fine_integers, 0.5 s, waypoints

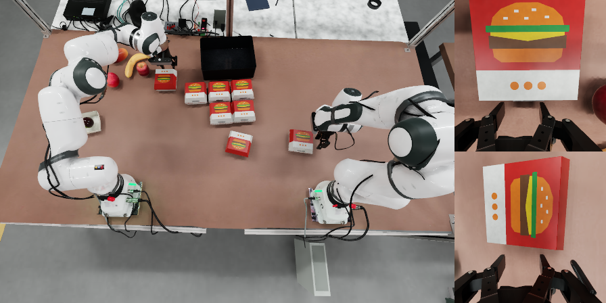R 265 -489 52, -26 2 -96, 96 -8 -27, 60. L 722 368 31, 0 0 -100, -4 100 0, 59. Camera -143 -2 1133, 30 0 -95, 3 -100 1
26486,-48864,5239,-21563,-19850,2658,5999,72212,36774,3055,-656,31369,-24,5864

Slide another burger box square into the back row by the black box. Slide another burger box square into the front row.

26702,-49276,2756,-21828,-19782,2427,5984,72959,37993,2627,-917,31376,-49,5858
